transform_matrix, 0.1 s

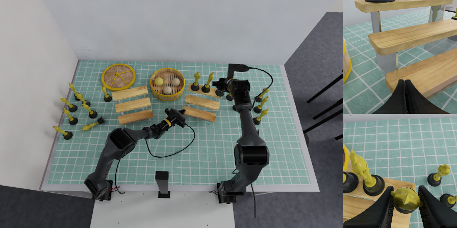R 482 -288 269, 69 -4 -72, -5 -100 1, 28. L 416 -96 70, 70 -67 -26, -69 -72 0, 0. Camera -89 -18 1022, 46 -1 -89, 2 -100 2
right matrix: 0.724 -0.051 0.688 0.482 -0.030 -0.999 -0.043 -0.288 0.690 0.011 -0.724 0.269; gripper: 0.028
left matrix: 0.189 -0.692 0.697 0.416 -0.179 -0.722 -0.668 -0.096 0.966 0.002 -0.260 0.070; gripper: 0.000

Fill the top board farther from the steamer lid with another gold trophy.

right matrix: 0.735 -0.040 0.677 0.494 -0.027 -0.999 -0.029 -0.282 0.678 0.004 -0.735 0.260; gripper: 0.021
left matrix: 0.240 -0.697 0.676 0.409 -0.234 -0.718 -0.656 -0.090 0.942 -0.001 -0.336 0.041
